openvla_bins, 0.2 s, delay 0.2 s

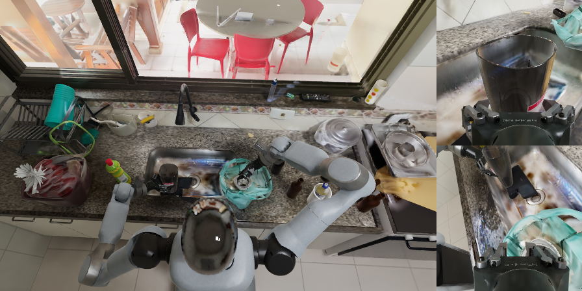R 111 162 1221, -58 52 63, 38 -51 77, 34. L -286 205 1383, 64 -12 76, 66 60 -46, 94. Camera 1287, -1 -53 -85

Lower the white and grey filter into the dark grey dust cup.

143 130 138 146 138 141 117 128 128 128 128 128 128 192
